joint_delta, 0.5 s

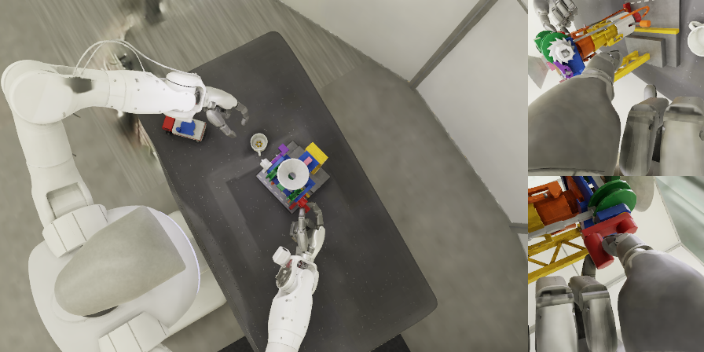R joints 79 -50 -16 89 15 4 18, 526 -75 238, 14 92 36, -70 -17 69, 16, tips -45 -86 192, -43 -107 192, -23 -77 97, -4 -81 91, 15 -88 82. L joints 155 -40 -87 106 -3 2 -3, 468 230 250, -2 -66 -75, 80 44 -41, 46, tips -48 70 199, -46 126 199, -21 75 100, -1 76 94, 18 83 84. Camera 385 -87 1322, 8 14 -99, 87 -50 0

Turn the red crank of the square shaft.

R500500500500500500500493t500500500i500500500 L521475455537470444514503t500500500i500500500
